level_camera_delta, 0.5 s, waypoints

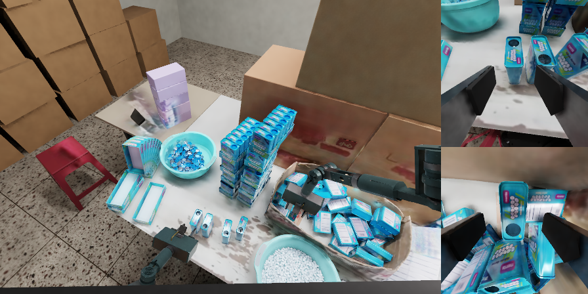R 342 923 429, 0 100 0, -84 0 54, 70. L -144 920 340, 29 64 71, 93 0 -37, 47. Base. Camera 1044, 0 75 67, 100 0 0

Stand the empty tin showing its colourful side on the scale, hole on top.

R501527498500499499490 L500500500500500500498 B500500500
